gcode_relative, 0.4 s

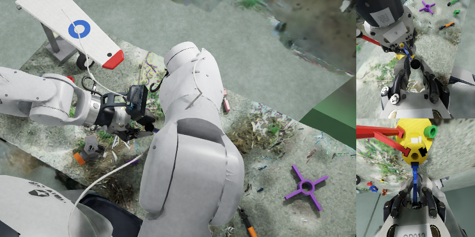R 419 -56 121, -19 9 -98, -54 -84 3, 7. L 372 -26 168, 33 -77 -55, -90 -43 5, 25. Camera 176 -213 956, 30 17 -94, 48 -88 0

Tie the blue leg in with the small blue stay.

T1 G91 G1 X0.4 Y0.0 Z-5.2 A0.0 B0.0 C0.0 S0.0
T2 G91 G1 X0.0 Y0.0 Z0.0 A0.0 B0.0 C0.0 S0.0
